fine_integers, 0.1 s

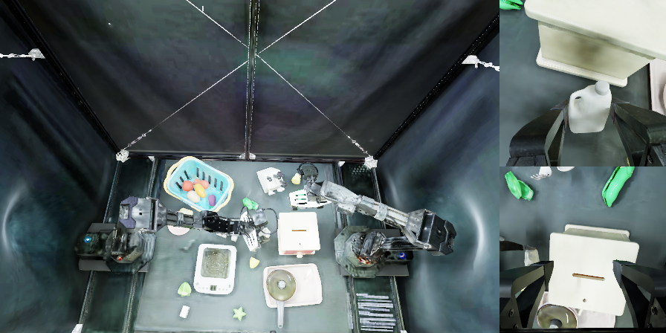R 128 -206 220, 11 14 -98, 13 -98 -13, 60. L 55 -76 72, 6 -75 -66, -93 -28 23, 39. Camera -223 14 1261, 44 -2 -90, 1 -100 3
12820,-20599,21971,-29933,-1855,-1725,6020,5512,-7596,7249,19885,-13332,6669,3907

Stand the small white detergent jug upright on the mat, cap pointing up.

12818,-20621,21986,-29931,-1857,-1734,6020,5338,-8015,6766,17834,-14312,7932,2908
